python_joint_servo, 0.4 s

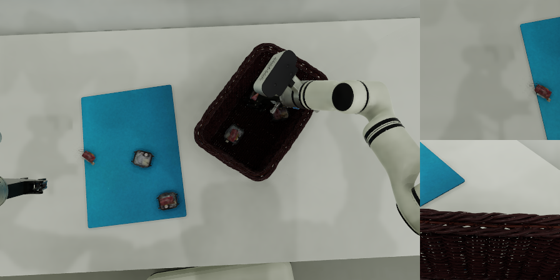R joints 47 107 -104 -37 67 44 -54, 499 -143 27, 41 39 -82, 75 -66 6, 44. L joints -24 -49 125 109 -74 -60 -34, 319 338 170, 25 -5 -97, -17 -98 0, 28. Camera 158 14 912, 26 -3 -96, -13 -99 0
right.servo_j([0.826, 1.870, -1.811, -0.647, 1.168, 0.761, -0.944])
right.gripper.move(0.044)
left.servo_j([-0.417, -0.860, 2.183, 1.898, -1.295, -1.049, -0.589])
left.gripper.move(0.028)

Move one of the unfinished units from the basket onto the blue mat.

right.servo_j([0.807, 1.856, -1.829, -0.725, 1.132, 0.783, -0.866])
right.gripper.move(0.027)
left.gripper.move(0.027)
